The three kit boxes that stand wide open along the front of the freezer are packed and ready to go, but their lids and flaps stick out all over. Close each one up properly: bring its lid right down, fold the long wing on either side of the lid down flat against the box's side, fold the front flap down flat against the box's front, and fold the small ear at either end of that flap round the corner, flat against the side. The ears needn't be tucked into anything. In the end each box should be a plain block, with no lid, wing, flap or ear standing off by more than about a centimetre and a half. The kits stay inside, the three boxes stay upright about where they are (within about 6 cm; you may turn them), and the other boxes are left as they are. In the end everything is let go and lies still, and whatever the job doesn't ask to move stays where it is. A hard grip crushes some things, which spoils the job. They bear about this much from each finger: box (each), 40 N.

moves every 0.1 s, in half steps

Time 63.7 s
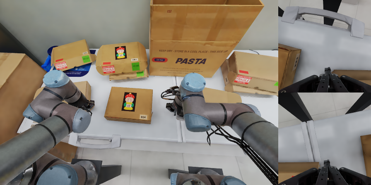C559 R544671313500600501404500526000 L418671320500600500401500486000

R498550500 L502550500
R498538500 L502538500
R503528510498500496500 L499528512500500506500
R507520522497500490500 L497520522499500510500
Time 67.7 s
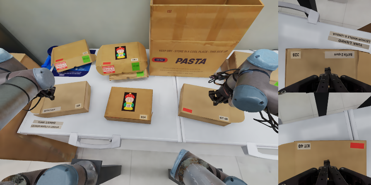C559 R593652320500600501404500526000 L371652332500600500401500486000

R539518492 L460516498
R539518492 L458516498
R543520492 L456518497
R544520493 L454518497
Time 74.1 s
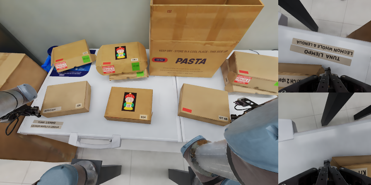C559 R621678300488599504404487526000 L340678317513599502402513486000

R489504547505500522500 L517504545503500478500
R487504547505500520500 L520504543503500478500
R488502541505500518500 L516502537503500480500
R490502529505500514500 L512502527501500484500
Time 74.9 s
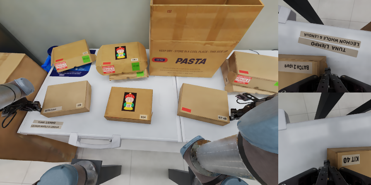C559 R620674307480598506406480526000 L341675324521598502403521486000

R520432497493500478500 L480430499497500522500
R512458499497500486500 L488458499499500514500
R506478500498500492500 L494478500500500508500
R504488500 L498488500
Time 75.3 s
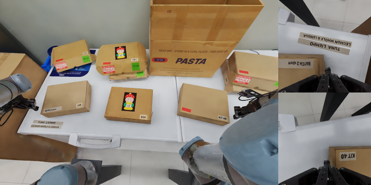C559 R622668306488599504404487526000 L339668323513599502402513486000

R502494500 L498494500
R502496500
hold
hold
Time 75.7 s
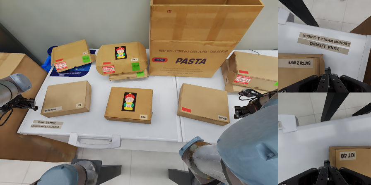C559 R623667306489599504404488526000 L339667323512599502402512486000

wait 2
R478460501500498502500 L516460499497500512500
R456418503 L530418496497500526500
R417390507500494502500 L535386490497500526540
R387376510500494502500 L535366484497500520540
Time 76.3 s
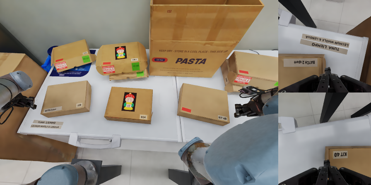C559 R618660307488599504404488525000 L342660323505600500401505486000

R363376510500492502500 L533362480499500512540
R387406506 L523394483500500506540
R380410505 L521394481500500504540
R373410507500494500500 L521396479500500502540
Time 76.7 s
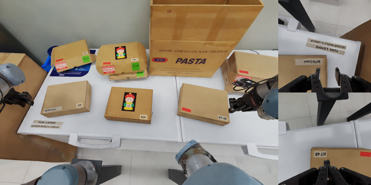C559 R603647308487599503403487522000 L345646321501600500401501486039

R359404508500494500500 L523390477500500502540
R347396509500494500500 L526384473500500500540
R381420507 L521410479500500500540
R377418507500494502500 L521410479500500500530
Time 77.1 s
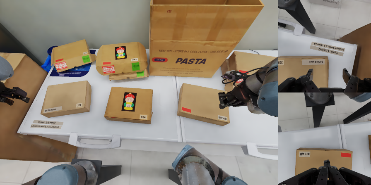C559 R587635309487599503403487520000 L348633318501600499401501486076

R404450505 L515436485502500500515
R420474503 L511454491502500500508
R436498502 L506472494
R448514503 L504484498
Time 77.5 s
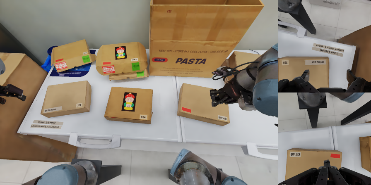C559 R577631310487599503403486518000 L349627316501600500401501486087

R454524501 L502492500
R458528502 L500494502
R458530502500498500500
R460530502
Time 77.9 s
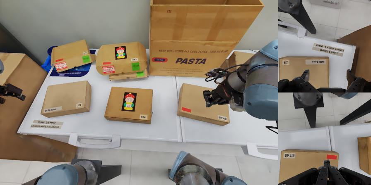C559 R571634310487599503403486518000 L350626316501600500401501486087

R460532502
R462532502
R462532502
R460534502500498502500
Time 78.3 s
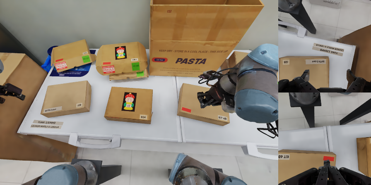C559 R567637311487599503402486517000 L350626316501600500401501486087

R460534502
R460534502
R460534502
R462532502
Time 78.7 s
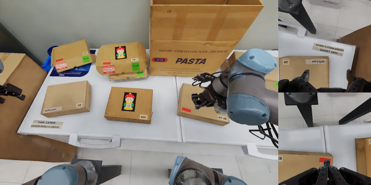C559 R562641311486599503402486517000 L350626316501600500401501486087

R462532502500498500500
R460532502
R460532502
R460532502498498500500
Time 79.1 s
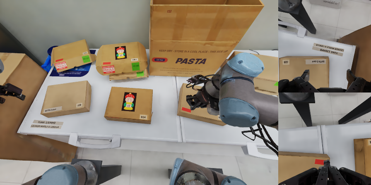C559 R558644311486599503402486516000 L350626316501600500401501486087

R460532500
R460534500498498502500
R460534500
R462532500
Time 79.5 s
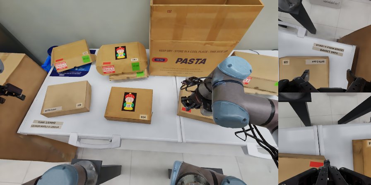C559 R553648312486599502402486515000 L350626316501600500401501486087

R462532502
R460532502500498500500
R460532502
R460534502
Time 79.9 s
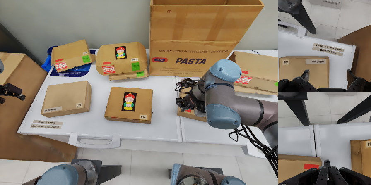C559 R548652312486599502402485515000 L350626316501600500401501486087

R460534502500498500500
R460534500
R460534500
R462532500500498502500
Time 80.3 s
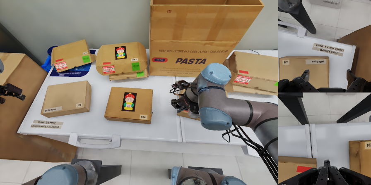C559 R544655312486599502402485514000 L350626316501600500401501486087

R462532500
R462532500
R460532500
R460532502
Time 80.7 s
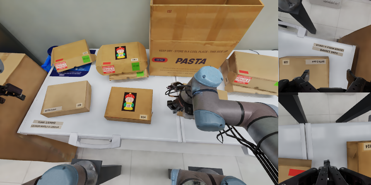C559 R539659313485599502402485513000 L350626316501600500401501486087

R460532502500498500500
R460532502
R460534500
R462532500500498502500
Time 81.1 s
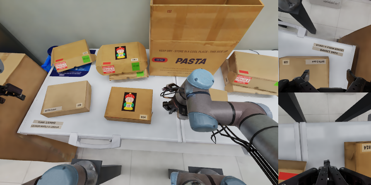C559 R534662313485599502402485513000 L350626316501600500401501486087

R462532500
R462532500
R460532500498498500500
R460534500
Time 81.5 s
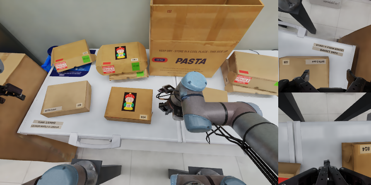C559 R530666313484599502402484512000 L350626316501600500401501486087

R460534500498498500500
R460534500
R460532502
R462532500500498500500
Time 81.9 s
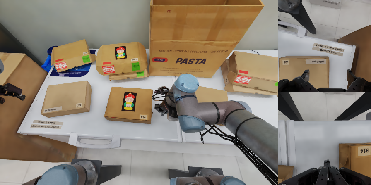C559 R525670314484599502402484512000 L350626316501600500401501486087

R464530500500498504500
R466530502502498506500
R468528502502498508500
R470526502502500508500
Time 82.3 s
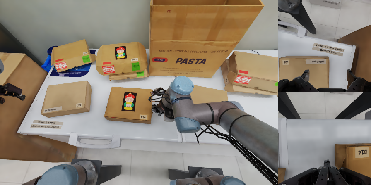C559 R521673314482598502402482511000 L350626316501600500401501486087

R472524500500500508500
R474522501500500508500
R476520501500500508500
R480518501500500508500
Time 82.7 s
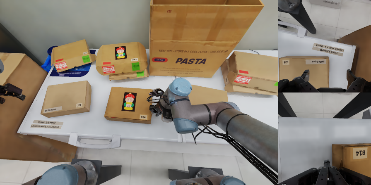C559 R518675315479598502403479511000 L350626316501600500401501486087

R484514499
R486512499
R486508499
R484506499
